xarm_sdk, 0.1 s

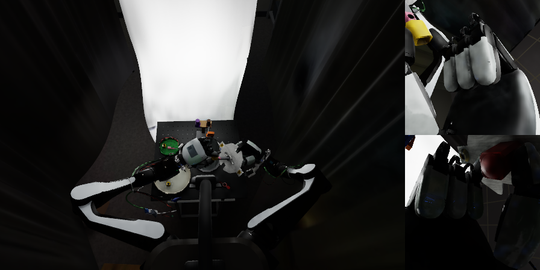R 351 -138 212, -36 77 54, -91 -42 -1, 26, tips 40 97 69, 43 48 76, 23 76 1, 39 72 -12, 53 71 -25. L 314 -44 290, -25 -82 -51, 29 -57 77, 18, tips 34 -95 75, 36 -54 81, 15 -76 10, 30 -76 -4, 44 -76 -15. Camera -127 35 1157, 54 -3 -84, -4 -100 1
right.set_servo_cartesian([351.2, -137.8, 211.8, -0.8, 57.6, 114.0])
right.set_gripper_position(231)
right.move_thumb(39.5, 97.0, 68.5)
right.move_index(43.3, 47.8, 76.4)
right.move_middle(23.1, 75.8, 0.6)
right.move_ring(38.7, 72.2, -11.8)
right.move_little(53.3, 71.1, -24.9)
left.set_servo_cartesian([313.6, -43.6, 290.4, 123.4, 22.1, -3.0])
left.set_gripper_position(162)
left.move_thumb(33.6, -94.7, 74.6)
left.move_index(36.0, -54.3, 80.8)
left.move_middle(14.8, -76.5, 9.8)
left.move_ring(30.5, -76.3, -3.8)
left.move_little(43.9, -76.4, -14.7)

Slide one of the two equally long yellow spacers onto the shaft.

right.set_servo_cartesian([351.5, -137.9, 211.7, -0.9, 57.6, 113.9])
right.set_gripper_position(0)
right.move_thumb(39.9, 96.9, 68.2)
right.move_index(43.3, 47.5, 76.5)
left.set_servo_cartesian([309.9, -46.1, 292.0, 121.9, 21.3, -4.1])
left.set_gripper_position(0)
left.move_index(36.1, -53.5, 81.1)
left.move_middle(14.8, -76.5, 9.9)
left.move_ring(30.5, -76.3, -3.7)
